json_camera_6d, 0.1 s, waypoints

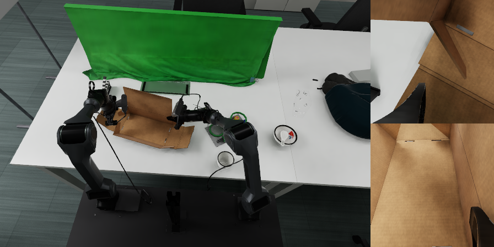R -81 -30 1039, -83 6 55, 29 -80 52, 3. L -364 -48 1028, -6 28 96, 13 95 -28, 99. Camera 934, 2 -52 -85
{"right": {"position": [-0.081, -0.030, 1.039], "rotation": [-0.474, -0.591, -0.653, 0.288, -0.805, 0.519], "gripper": 0.003}, "left": {"position": [-0.364, -0.048, 1.028], "rotation": [0.990, -0.104, 0.094, 0.126, 0.953, -0.276], "gripper": 0.099}}

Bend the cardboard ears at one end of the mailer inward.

{"right": {"position": [-0.082, -0.028, 1.040], "rotation": [-0.474, -0.590, -0.654, 0.283, -0.805, 0.521], "gripper": 0.000}, "left": {"position": [-0.361, -0.050, 1.031], "rotation": [0.991, -0.098, 0.090, 0.119, 0.952, -0.280], "gripper": 0.100}}
